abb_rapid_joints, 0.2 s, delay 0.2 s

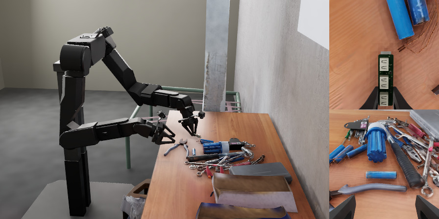R joints 5 7 0 -106 -7 3 33, 441 -213 87, 93 8 -36, 9 -100 1, 64. L joints 37 -2 -41 66 23 1 -73, 529 -1 23, 32 -20 -93, -56 -83 -1, 15. Camera 583 -1760 794, -11 93 -34, 99 11 0
T_ROB_R: MoveAbsJ [4.5,7.2,0.1,-106.4,-7.1,2.8,33.1], vmax, fine, tool0;
T_ROB_R: g_MoveTo 64.4;
T_ROB_L: MoveAbsJ [36.8,-1.9,-40.7,66.5,23.2,0.8,-72.6], vmax, fine, tool0;
T_ROB_L: g_MoveTo 15.5;

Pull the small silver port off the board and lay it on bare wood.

T_ROB_R: MoveAbsJ [-1.4,14.4,4.2,-105.6,-9.6,13.1,29.5], vmax, fine, tool0;
T_ROB_R: g_MoveTo 30.6;
T_ROB_L: MoveAbsJ [36.2,-9.1,-41.9,74.1,24.8,-11.4,-62.1], vmax, fine, tool0;
T_ROB_L: g_MoveTo 0.0;
